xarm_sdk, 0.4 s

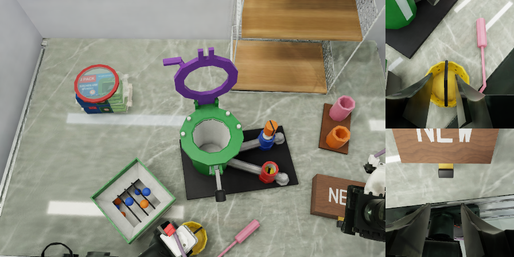R 132 -344 108, 24 -4 -97, -16 -99 0, 44. L 101 34 90, 64 -66 -39, -72 -69 -2, 29. Camera 6 -4 869, 43 5 -90, 5 -100 -3
right.set_servo_cartesian([131.6, -343.7, 107.7, 180.0, -13.9, -9.1])
right.set_gripper_position(437)
left.set_servo_cartesian([101.0, 33.6, 90.2, -176.9, -66.8, -49.0])
left.set_gripper_position(296)

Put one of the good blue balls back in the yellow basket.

right.set_servo_cartesian([131.3, -343.5, 107.6, 179.9, -13.9, -9.1])
right.set_gripper_position(445)
left.set_servo_cartesian([106.7, 80.4, 142.0, -179.9, -57.1, -47.7])
left.set_gripper_position(358)
